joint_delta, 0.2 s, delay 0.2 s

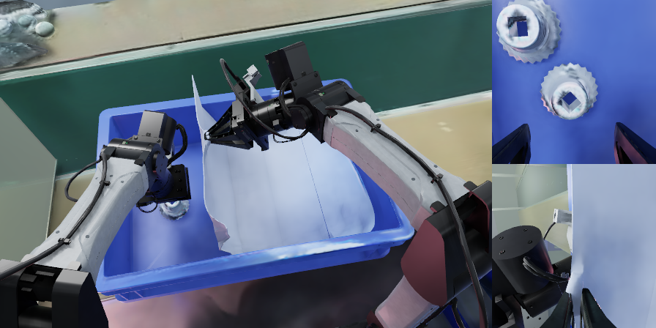R joints 16 99 89 -36 -52 48, 382 -5 263, 19 87 -45, -5 -44 -89, 9. L joints -22 105 84 -55 -3 -17, 372 109 101, 24 -4 -97, -9 -100 2, 62. Camera 4 26 788, 50 -12 -86, -24 -97 0

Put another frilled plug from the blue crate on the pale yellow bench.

R500500500500500500491 L501511492511489494501
